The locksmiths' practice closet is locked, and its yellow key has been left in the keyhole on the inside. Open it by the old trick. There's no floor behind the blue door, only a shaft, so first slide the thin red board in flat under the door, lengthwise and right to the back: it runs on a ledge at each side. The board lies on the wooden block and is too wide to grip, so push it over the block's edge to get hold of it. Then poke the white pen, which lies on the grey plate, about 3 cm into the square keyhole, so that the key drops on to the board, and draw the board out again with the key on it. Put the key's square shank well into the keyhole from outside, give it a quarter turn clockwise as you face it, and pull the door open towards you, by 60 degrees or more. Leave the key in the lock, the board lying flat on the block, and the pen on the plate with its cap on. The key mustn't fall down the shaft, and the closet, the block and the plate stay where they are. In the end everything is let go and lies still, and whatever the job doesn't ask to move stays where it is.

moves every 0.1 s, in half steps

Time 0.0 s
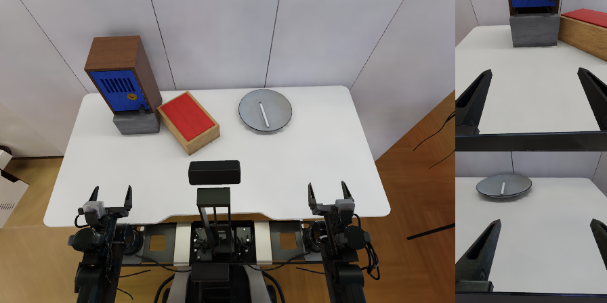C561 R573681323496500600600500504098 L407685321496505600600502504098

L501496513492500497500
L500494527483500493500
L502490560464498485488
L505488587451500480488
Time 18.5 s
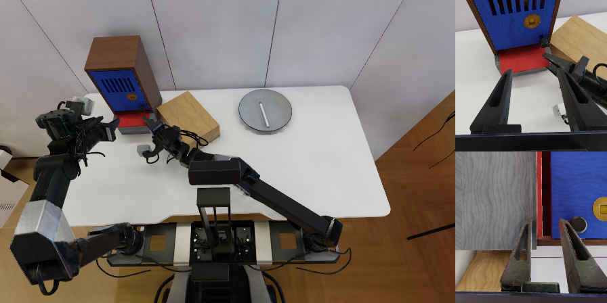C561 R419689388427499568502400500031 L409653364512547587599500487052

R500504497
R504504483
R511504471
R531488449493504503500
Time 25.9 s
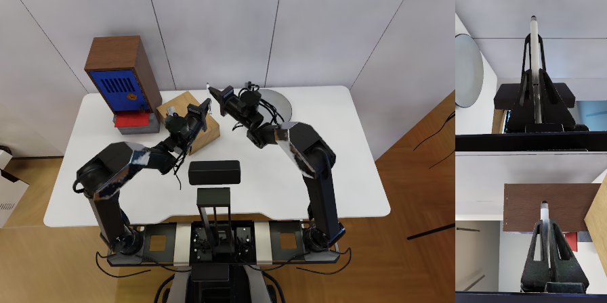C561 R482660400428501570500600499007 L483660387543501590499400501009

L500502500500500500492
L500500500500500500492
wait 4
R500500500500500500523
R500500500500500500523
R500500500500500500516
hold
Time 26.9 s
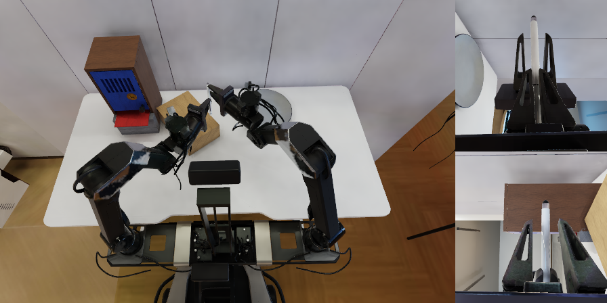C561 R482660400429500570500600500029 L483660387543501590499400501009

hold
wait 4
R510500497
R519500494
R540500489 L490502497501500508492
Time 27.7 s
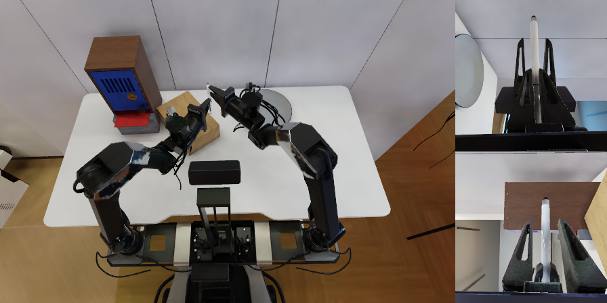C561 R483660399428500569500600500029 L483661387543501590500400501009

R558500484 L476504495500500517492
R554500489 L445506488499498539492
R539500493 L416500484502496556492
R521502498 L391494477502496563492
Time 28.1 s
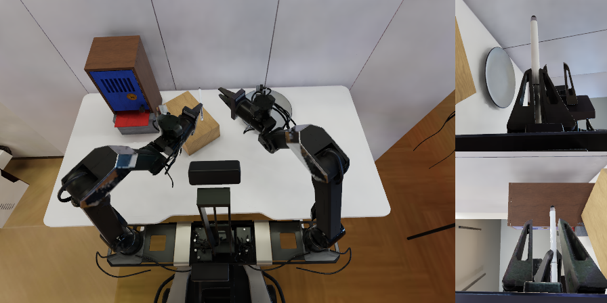C561 R491659396428500570500600500029 L473665385540516590533406502009

R512504501 L379494473503496566492
R505502503 L373492469501496567492
R505500503 L373494464500496569492
R505500503 L372492459499496568492
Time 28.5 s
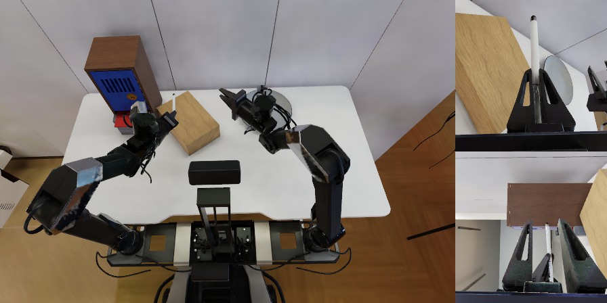C561 R492660396428500570500600500029 L450667379526535590576436503009

R505500503 L372494456496498568492
R503500502 L371492457496498568492
L368488461496496568492
L380488476494496560492
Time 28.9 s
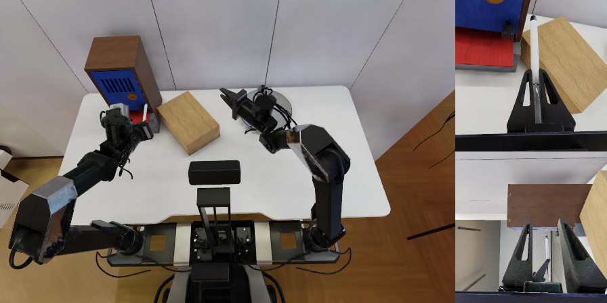C561 R492660396429500570500600500029 L426668371505548587598483504009

L392490490494494550492
L436492511497494525492
L474496526498496506492
L492498521
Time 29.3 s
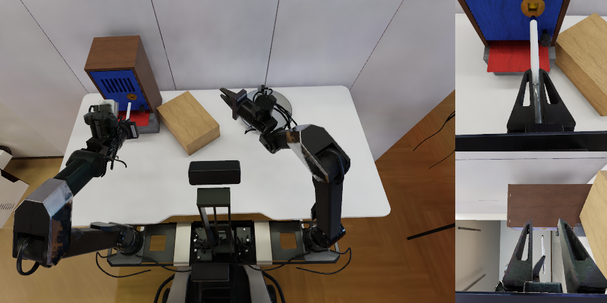C561 R492660396429500570500600500029 L415666373495550587600499506009

L495506511
L496504502
L498500503
hold
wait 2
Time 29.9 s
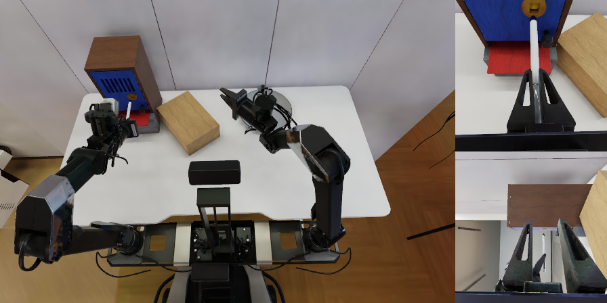C561 R492660396429500570500600500029 L415667374495550586600500507009

hold
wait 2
L501502506
L500504510504500501492
L501506516
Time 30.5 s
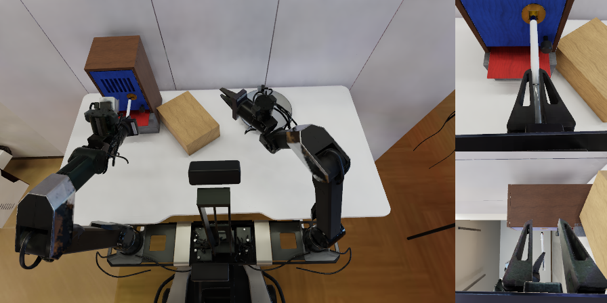C561 R492660396429500570500600500029 L415666375495548588600499506009

L500512514
L498510516
L500506517
L499504522
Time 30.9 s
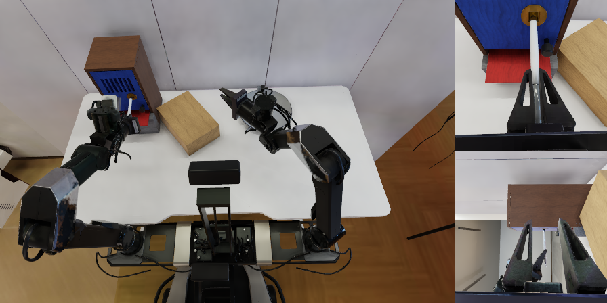C561 R492660396429500570500600500029 L415668378494549587600500507009

L499502526
L498502528
L498502528
L498502528
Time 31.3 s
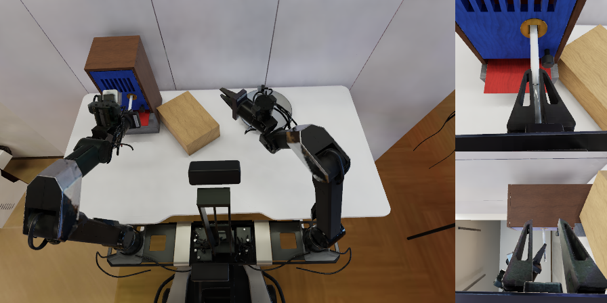C561 R492660396429500570500600500029 L415667383494548587600500506009

L498504523
L500504514
L501504506
hold
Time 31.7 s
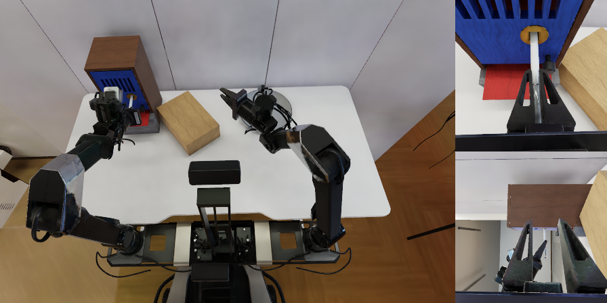C561 R492660396429500570500600500029 L414668386494549587600500507009

hold
hold
R493506495500504500500 L499500487
R487514491500508500500 L501500474
R469532471500520500500 L503500458
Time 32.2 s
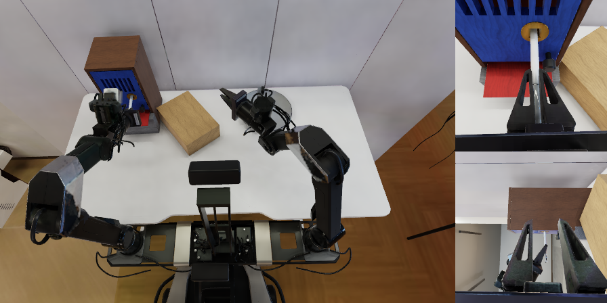C561 R492660396434499575499600501029 L414668384494549587600500507009

R454546455498530499500 L505498445
R441556441497526498500 L527498434501504488492
R446554442498524499500 L551498428502506477492
R456534469498512499500 L588500455501512457492
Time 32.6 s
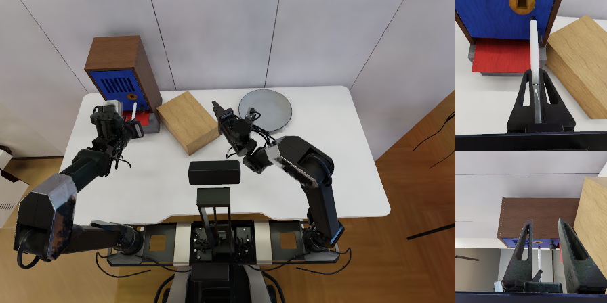C561 R485667389450498587499600501029 L419669374499549587599492506009

R461518492 L619500484503516441492
R482502504 L632504510501518437492
R492500501 L631514522496518440492
R496500499 L632518525493518441492
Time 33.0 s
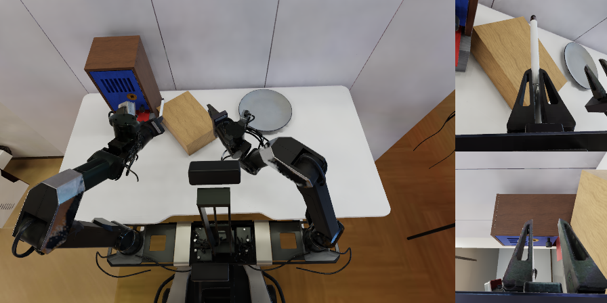C561 R481670388450500587500600500029 L442667375528540587585448496009

L634520522490518441492
L622520518489518446492
L610520517490516451492
L577522513492510470492
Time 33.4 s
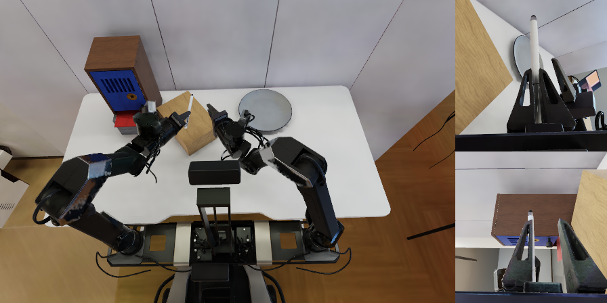C561 R481669388450500587500600500029 L467667379553525581554416491009

L553522505494508484492
L526514501496504492492
L511508498
L505504496
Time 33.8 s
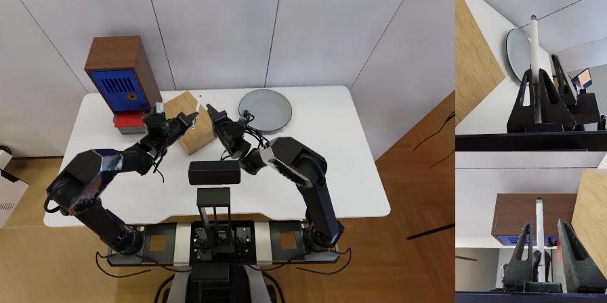C561 R481669388450500587500600500029 L472669380556524579549413492009

L505502496
L503500495
L502500497
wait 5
R491498506503498500500
R485494511503496500500
R471496521
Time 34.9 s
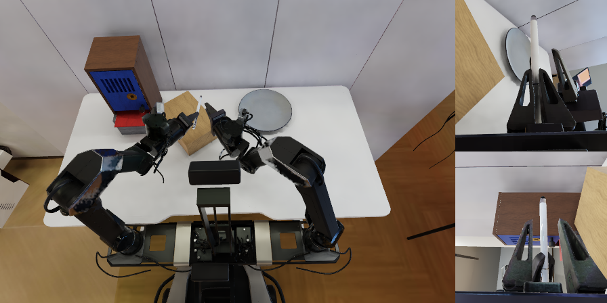C561 R478668389449499586499600501029 L472669380556524579549413492009

R463498528503498500500
R467500526
R474504519
R486500510501498498471
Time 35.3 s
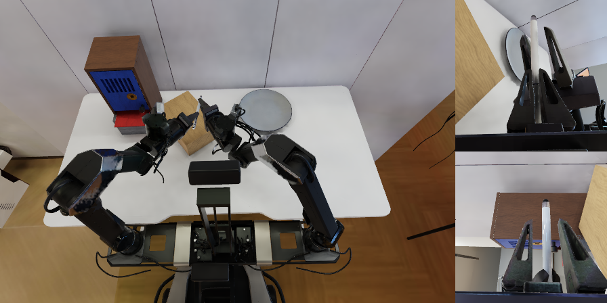C561 R473668393449498586498600502029 L472669380556524579549413492009

R493500503501498498471
R497502500501498498485
R497500500501498498492
R497500500501498498492
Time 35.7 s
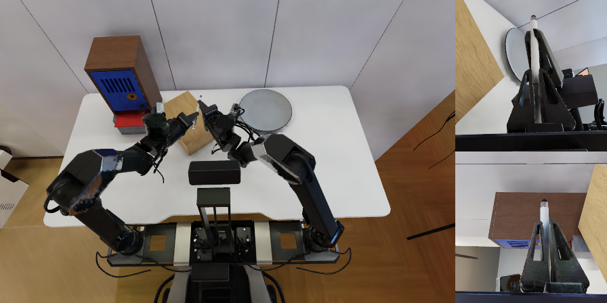C561 R473668393449498586499600502008 L472669380556524579549413492009

R498500499500500500492
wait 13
R509506511503500490492 L501500498500500500522
R518514520503502478492 L501500498500500500522
R545532547504506456492 L500500500500500500516
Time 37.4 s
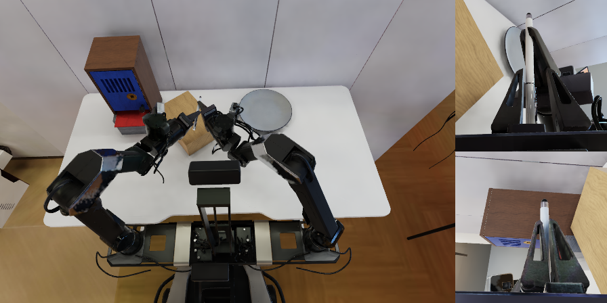C561 R473671395448503585511599504008 L472669380557525579549413492028

R571546573506510436492
R596556585504510425492 L485492497
R603556583503508423492 L473484490
R615558577498504423492 L439476486504500512500
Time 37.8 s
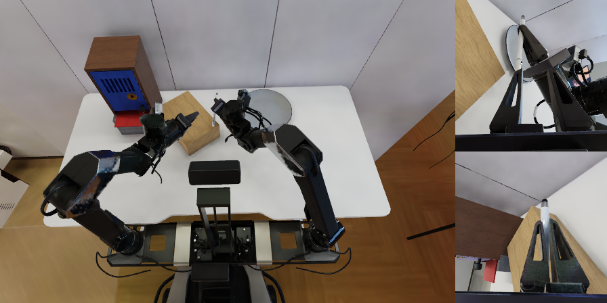C561 R489682408458525587562578507008 L470669378558526577551414491029

R618560572496500423492 L413470485506504526500
R628564561490496424492 L395478496509510546506
R632566552487492425492 L392488507514518564506
R639564542484490430492 L387494501511524567508
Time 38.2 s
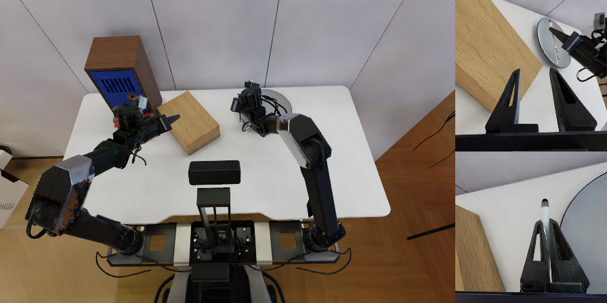C561 R511694418473550582594533511008 L452669376555544571577441477035

R641562536480488435492 L384494487508528562505
R622562525483490448492 L388480467509532553507
R601564517485492462492 L394470452509534546505
R557556509491496481492 L407456434515534535506
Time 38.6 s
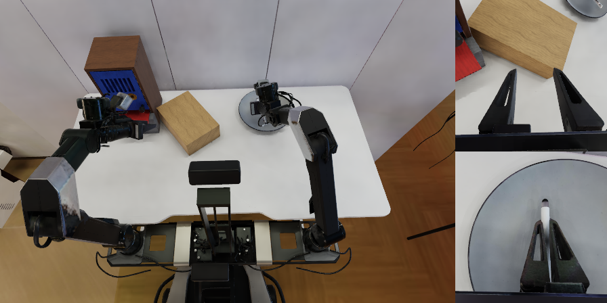C561 R530706422485565575598501518008 L433667368554560559583476449043

R529546504496502495492 L417448424518534527500
R513526499498502499516 L437440419522530518500
R511514498498502499516 L452434419524526512500
R510504500498502499512 L470450439519516508500
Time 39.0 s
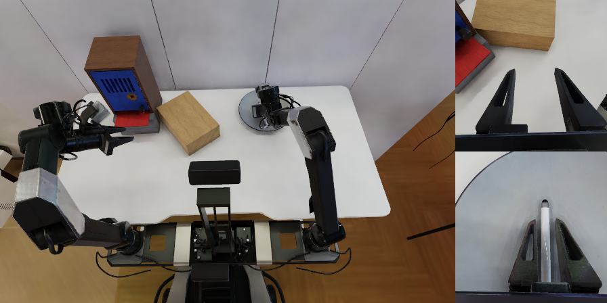C561 R532711423486566574598500518022 L423657352560559554569496428045

R510504500 L479464463512506504500
R510488497 L490482483506502502500
R510474493 L493494495
R495436487505496496500
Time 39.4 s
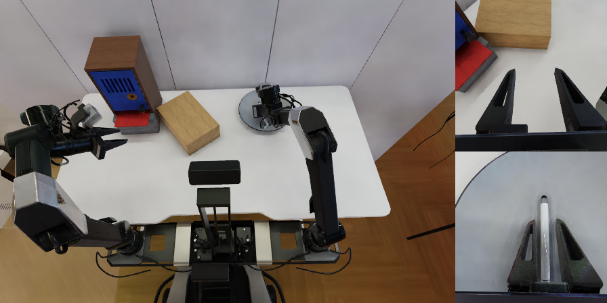C561 R532708421487567573598499519023 L421653348561558555567500426045

R481410479509490494500
R432412474519472484500
R396430473527458475500
R374454467530454472500
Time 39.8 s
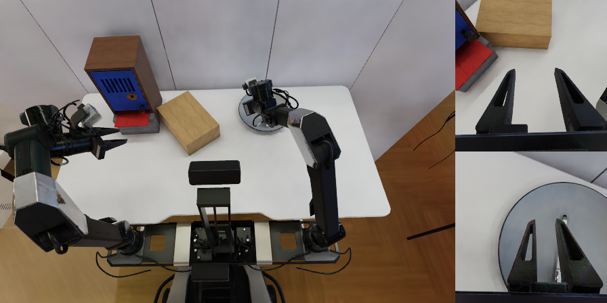C561 R518692416479558578591482538023 L421653348561558555567500426045

R373466464531456470500
R372472459534458470505
R372478456534458470505
R374486450532462472505
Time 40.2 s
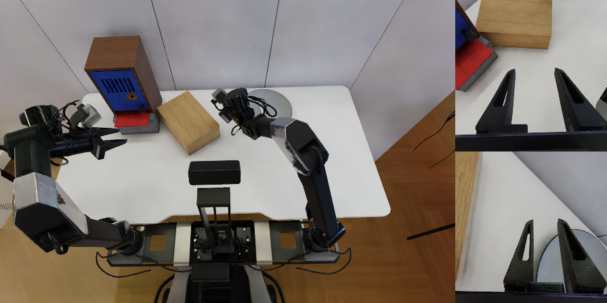C561 R492686408466545583569452554027 L421653348561558555567500426045

R377486449534466473500
R376478444536468474500
R378474440536470477500
R380474437536470477500
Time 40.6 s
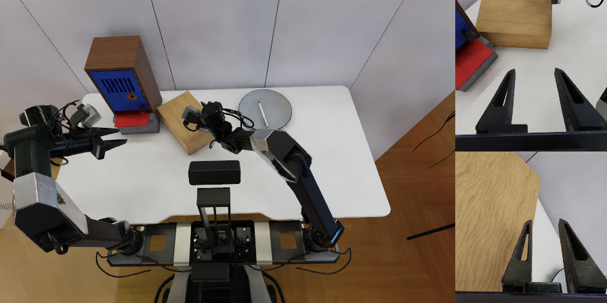C561 R468681397454531583544427552029 L421653348561558555567500426045

R383476434536472477500
R383486434538472478500
R380494430541470477500
R383522434545470475500
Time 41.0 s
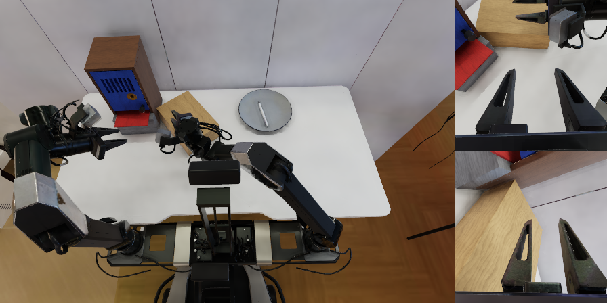C561 R445677384441515579520408533029 L421653348561558555567500426045

R386542436548468473500
R400564454546470476500
R413572470541472480500
R446548503523486489500
